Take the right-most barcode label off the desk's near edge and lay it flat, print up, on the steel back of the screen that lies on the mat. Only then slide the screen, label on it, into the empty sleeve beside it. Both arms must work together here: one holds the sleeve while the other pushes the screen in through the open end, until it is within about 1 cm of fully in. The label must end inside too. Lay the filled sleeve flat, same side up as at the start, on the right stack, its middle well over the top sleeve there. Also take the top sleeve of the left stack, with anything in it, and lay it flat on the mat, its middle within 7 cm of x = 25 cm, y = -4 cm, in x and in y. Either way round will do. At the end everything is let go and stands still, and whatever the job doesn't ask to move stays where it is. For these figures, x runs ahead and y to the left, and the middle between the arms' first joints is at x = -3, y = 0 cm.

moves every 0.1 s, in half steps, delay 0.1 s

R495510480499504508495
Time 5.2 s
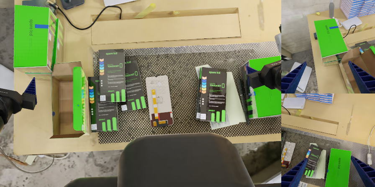C581 R582726311480583553594501533104e625687221 L424729302516561578598500480104e414699186

R491520460499510514500
R483542421498518528484
R477556391497526540486
R478566369493530547478
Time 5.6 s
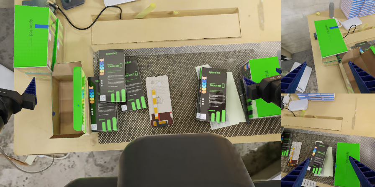C581 R579732300472579554595517525091e618691206 L424729302516561578598500480104e414699186

R479566367493532547485
R479572367493536549478
R479576367491536551485
R480590381486540559479
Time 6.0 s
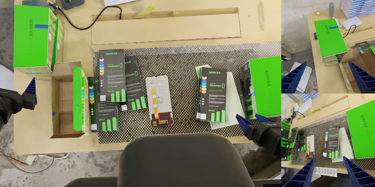C581 R573745275458568560587550505064e593690172 L424729302516561578598500480104e414699186

R479600397482542565486
R479608415481544571479e474514500
R477610427479542574486e499534520
R485590447481530553489
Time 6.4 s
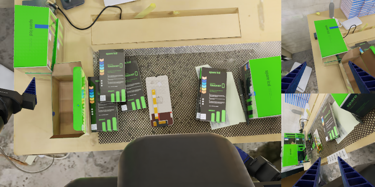C581 R569764256447551568551583477038e579688165 L424729302516561578598500480104e414699186

R486560465488520537495
R493528484495510518500
R498512494498504506500e510500503
Re512494497
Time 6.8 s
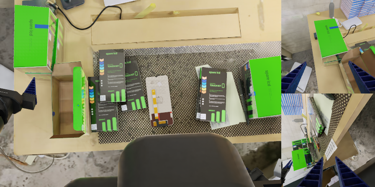C581 R567774250445544571528590466030e579694169 L424729302516561578598500480104e414699186

R498502496
hold
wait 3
R500510502502500502500
R500520506506500506500
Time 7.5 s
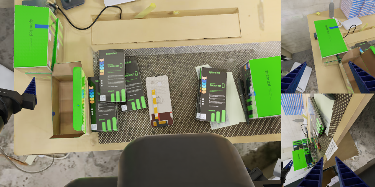C581 R567774250445543571527590467030e581694170 L424729302516561578598500480104e414699186

R497530516513498511500
R496538524517500513500e522554559
R490528529511500509500e517538545
R481518523502498506500
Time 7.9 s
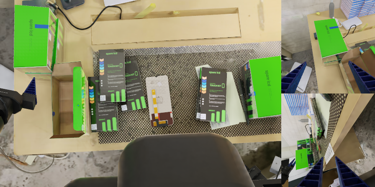C581 R566780253442533575521594475030e583702177 L424729302516561578598500480104e414699186

R485506521
R489502515
R494500506500500500470
R496498504502500500470
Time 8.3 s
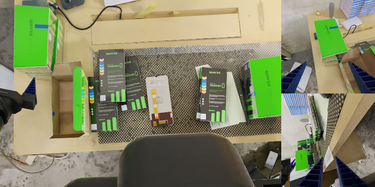C581 R564782256441531574520595476024e583704180 L424729302516561578598500480104e414699186

R498498502502500500483
hold
hold
hold
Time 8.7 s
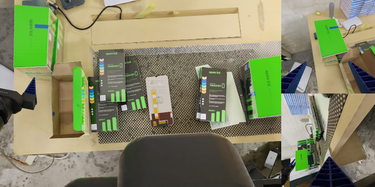C581 R564781256441531575520595476000e583704180 L424729302516561578598500480104e414699186

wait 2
R500496500
R500494500
R498478502498500500500
R498466502
R479454515489498489500
R462450529481496481500e522428442
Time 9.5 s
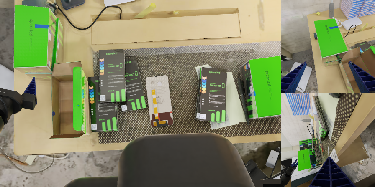C581 R563777257442534574521594474000e584700177 L424729302516561578598500480104e414699186

R435440550477492477500e558422460
R446464534483492485500
R450470531487492487500
R462480527483498485500
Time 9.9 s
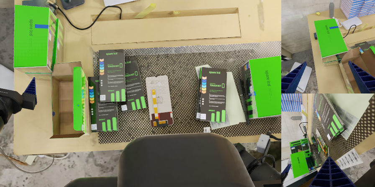C581 R554770265445552565534585460000e591690171 L424729302516561578598500480104e414699186

R432464561487492485500
R413476578483490483500
R402492602483488481500e427632577
R398502625485490481500e413648612
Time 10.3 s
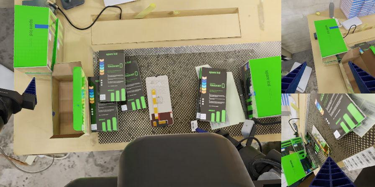C581 R543768272447565555544576452000e597693178 L424729302516561578598500480104e414699186

R404508628489492483500e429632637
R407504610495490490500
R438512562494492494500
R459506541496494496500
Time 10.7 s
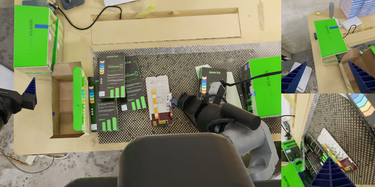C581 R525770293451574546554567450000e584715200 L424729302516561578598500480104e414699186

R485506519e515506539
R494500506e521498519
R502502500
hold
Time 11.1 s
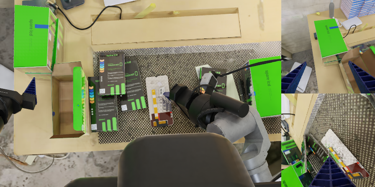C581 R521771297451576544556565450000e584718208 L424729302516561578598500480104e414699186

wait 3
R500510500
R500516502
R500526504
R498530506e519498513
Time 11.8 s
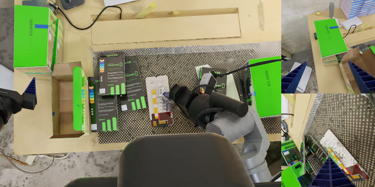C581 R521773297451576544556566450000e584718208 L424729302516561578598500480104e414699186

R498522504e523496515
R500512500
R500502500500500500520
R502500498500500500520
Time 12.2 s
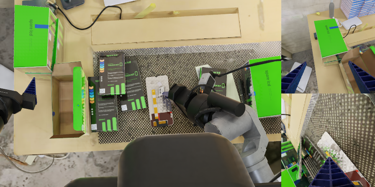C581 R521777298451576544556565450002e587718210 L424729302516561578598500480104e414699186

R506490494500496496514
R507482490500492494500e525494510
R503484482497474478519e527498550
R496490474492456462519
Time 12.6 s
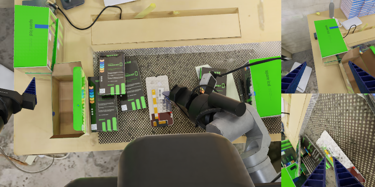C581 R523776296453579540562561452022e589717214 L424729302516561578598500480104e414699186

R486492475489440449534
R486500475486430439524
R484504477488430441535
R486506477488434443524
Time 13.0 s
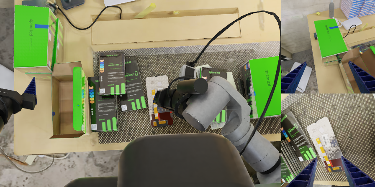C581 R521776289475596515594528482063e586717237 L424729302516561578598500480104e414699186

R491506481489452457519
R491504491494468472508e467470578
R500504496497486486500e495476548
R504500504502494494500
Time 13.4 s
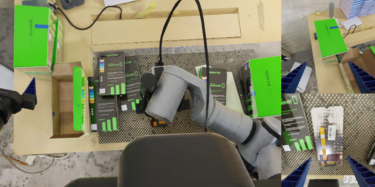C581 R518777285498600504599501511087e576714255 L424729302516561578598500480104e414699186

hold
hold
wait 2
R500508502
R498518502
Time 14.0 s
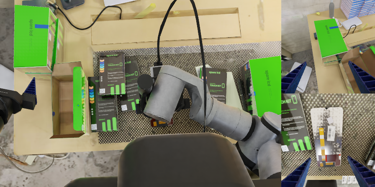C581 R519778285500600504599500512087e576712258 L424729302516561578598500480104e414699186

R500528502
R500534498e513486519
R500526498e516482525
R506514504
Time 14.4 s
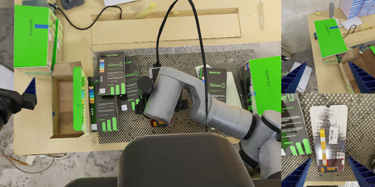C581 R518783285499600504599500512087e577711259 L424729302516561578598500480104e414699186

R500506500500500500467
R500504500500500500467
R500502500500500500479
R500502500500500500484
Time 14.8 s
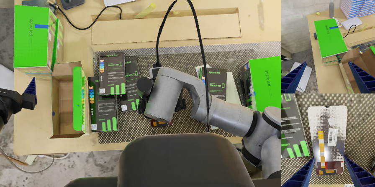C581 R519784286500600504599500512072e578710260 L424729302516561578598500480104e414700186

R502502500500500500484
R502502500500500500484
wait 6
R504496496 L517498513496500500500
R505490492 L536494524490498501500
R505474492 L575482551482498501500
R506460496e520478525 L603478570476498504500
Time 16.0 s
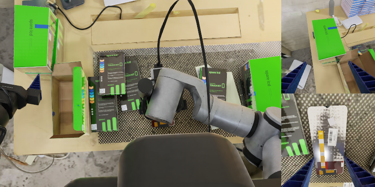C581 R520782285500600504599499512072e579710261 L428730306514566574599498483104e412701196

R512456527e521464543 L625472572478500503500
R518460555 L630480562476498504500
R525476583502510502490 L636492527480494503482
R532488598500518500490 L640502495486490503482e559486640
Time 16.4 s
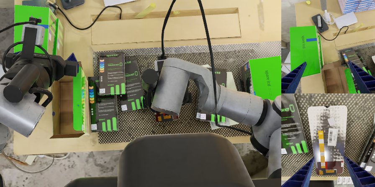C581 R522775291499600504599500512072e582704267 L451726317509579561599497489100e411703235

R537496608500526500490e503460542 L644514467488488501472e525432637
R535496608500534500490e495460540 L638518459490486505481
R541498606502536498490 L619542446486486507474e549388641
R532498598500534500490 L608560441486484507483e583422611
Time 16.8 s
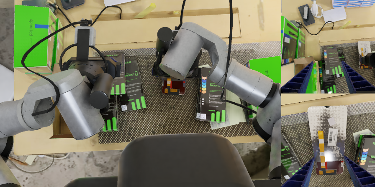C581 R530774312501600504600500492072e581698274 L479730311504584554600495501066e420694262

R523498575500526500490 L586586434484486505477
R515498553500520500490 L568604430484488503485
R506500524500510500490 L550614429482486501478
R501500508 L546616431482486499485e551540489
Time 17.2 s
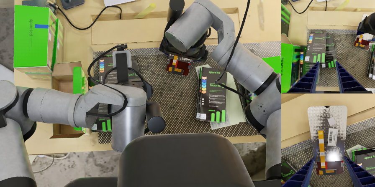C581 R535774325502600504597499476072e577694278 L497747298497589545599497512038e435691273

R498500502 L519612457488488501489e523524488
L497608480492494503500
L480594495
L478580501
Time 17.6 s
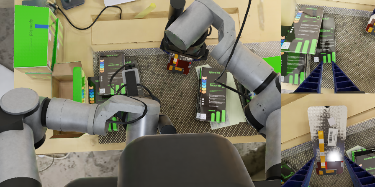C581 R535774326502600504597499475072e577694278 L501769290495593537598497519024e440698270

L482552503
L488530501
Re506492504 L496512500
Re506492504 L498506500
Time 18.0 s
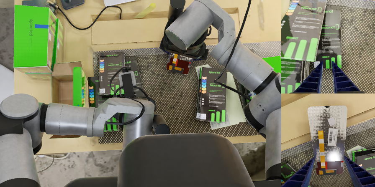C581 R534774326501600504597500475072e577694278 L498779291495593537598498520024e439700267

hold
hold
hold
hold
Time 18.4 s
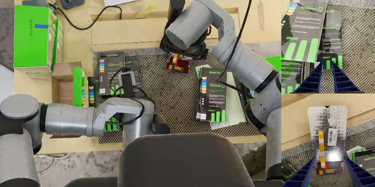C581 R535774326502600505597500475072e577693279 L498779291494593537598498520024e439700267

hold
L500504500
hold
hold
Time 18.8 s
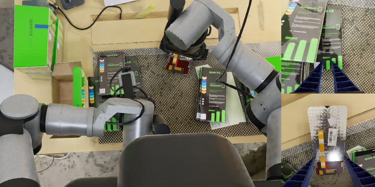C581 R535774326502600504597499475072e577693279 L498779291494593537598498520024e439701267

hold
L500512500
L500516500
L498512498
L500508500
